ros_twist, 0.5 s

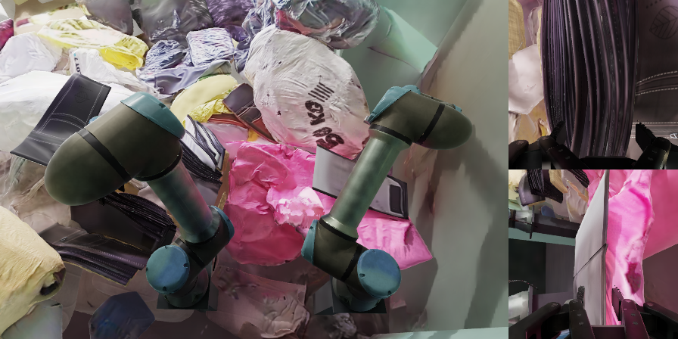R 507 -386 85, -66 57 -49, 44 -22 -87, 37. L 286 581 155, -38 20 -90, -82 39 43, 87. Camera -159 32 1140, 50 2 -87, 2 -100 -1

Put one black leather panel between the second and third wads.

right_twist: {linear: {x: -0.006, y: 0.005, z: -0.005}, angular: {x: 0.00, y: 0.00, z: 0.00}}
right_gripper: {position: 0.037}
left_twist: {linear: {x: -0.005, y: 0.003, z: -0.007}, angular: {x: 0.00, y: 0.01, z: 0.00}}
left_gripper: {position: 0.087}
